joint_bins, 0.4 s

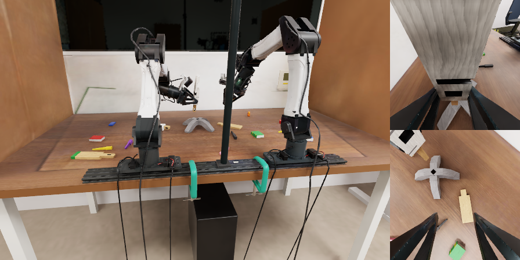R joints 14 97 73 -40 -15 -29, 385 -111 145, 35 36 -87, 72 -70 0, 63. L joints -6 121 86 -34 68 75, 425 52 150, 5 -94 -35, -99 -1 -12, 44. Camera -597 174 378, 93 -11 -36, -12 -99 0

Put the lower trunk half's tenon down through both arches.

128 128 128 128 128 128 160 127 131 116 160 133 108 82
